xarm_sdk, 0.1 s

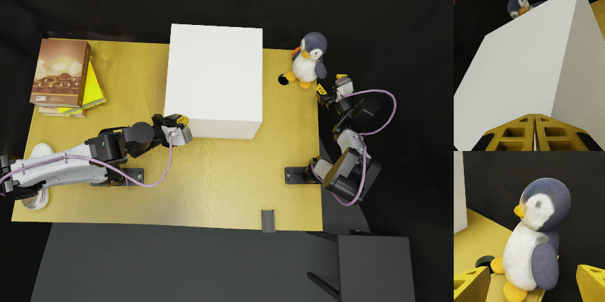R 325 -421 425, 92 36 -16, 39 -88 26, 67. L 145 92 525, 57 -73 -38, -75 -26 -61, 0. Camera -115 -3 1300, 20 -4 -98, -1 -100 4
right.set_servo_cartesian([324.8, -421.0, 424.7, 121.7, -72.2, 80.7])
right.set_gripper_position(604)
left.set_servo_cartesian([145.3, 91.9, 524.8, -121.9, -44.1, -118.7])
left.set_gripper_position(0)

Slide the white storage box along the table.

right.set_servo_cartesian([284.9, -385.6, 433.0, 100.3, -66.4, 114.3])
right.set_gripper_position(514)
left.set_servo_cartesian([165.5, 122.8, 534.3, -108.8, -46.4, -138.1])
